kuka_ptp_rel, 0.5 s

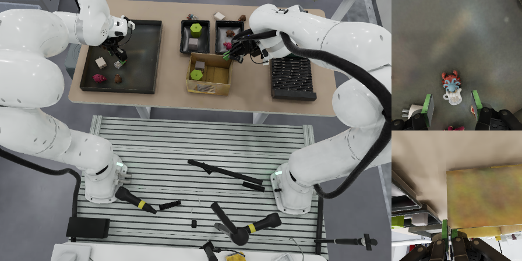R joints 15 -1 10 -136 61 140 74, 471 -95 93, 5 64 -77, -100 8 0, 4. L joints -11 -6 8 -141 3 135 33, 468 391 49, 0 0 -100, -61 -79 0, 57. Camera -203 7 988, 34 1 -94, 5 -100 0

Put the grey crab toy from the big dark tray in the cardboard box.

R: GRIP(0.0)
L: PTP_REL {A1 0.24, A2 2.63, A3 -0.12, A4 -1.51, A5 -0.89, A6 4.28, A7 -2.14}
L: GRIP(17.8)
